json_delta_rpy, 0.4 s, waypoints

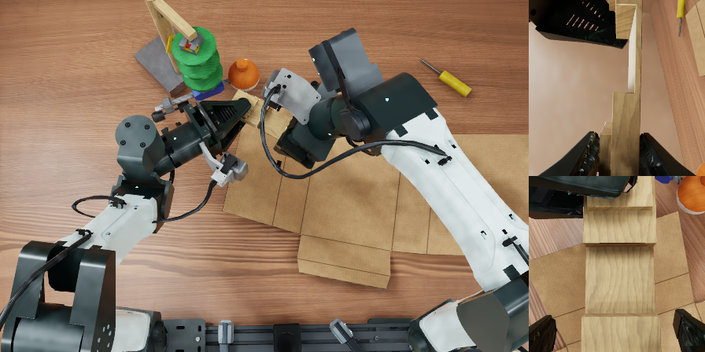R 323 -12 220, 23 51 -83, 88 -47 -5, 75. L 361 66 218, 53 -85 -5, -2 5 -100, 18. Camera 20 2 890, 32 4 -95, -1 -100 -5

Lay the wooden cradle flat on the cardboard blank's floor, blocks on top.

{"right": {"position": {"x": 0.5, "y": -2.8, "z": -5.1}, "rotation": {"roll": -0.7, "pitch": 0.5, "yaw": -1.2}, "grip": 0.78}, "left": {"position": {"x": 0.0, "y": 0.2, "z": 0.1}, "rotation": {"roll": 0.0, "pitch": -0.1, "yaw": 0.0}, "grip": 0.00}}
